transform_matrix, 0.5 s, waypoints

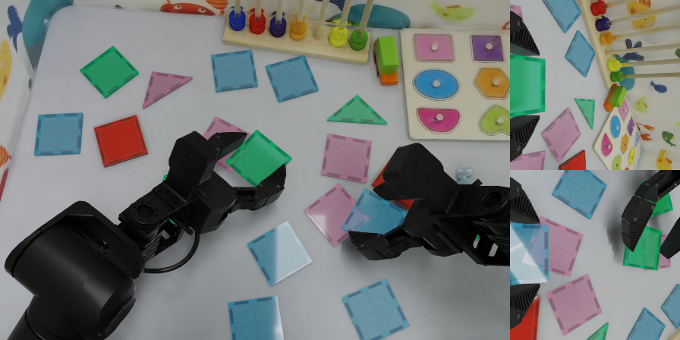R 362 -109 47, 20 43 -88, 89 -45 -1, 74. L 440 60 52, 69 -49 -54, -58 -81 0, 74. Camera 159 41 752, 34 4 -94, 10 -99 0
right matrix: 0.400 0.895 0.200 0.362 0.786 -0.447 0.427 -0.109 0.471 -0.013 -0.882 0.047; gripper: 0.074
left matrix: 0.436 -0.582 0.686 0.440 -0.314 -0.813 -0.491 0.060 0.844 -0.002 -0.537 0.052; gripper: 0.074

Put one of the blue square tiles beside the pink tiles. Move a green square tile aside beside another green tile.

right matrix: 0.104 0.993 0.055 0.414 0.875 -0.118 0.469 -0.012 0.473 -0.001 -0.881 0.046; gripper: 0.056
left matrix: 0.431 -0.578 0.693 0.327 -0.308 -0.816 -0.489 0.146 0.848 -0.002 -0.530 0.053; gripper: 0.056
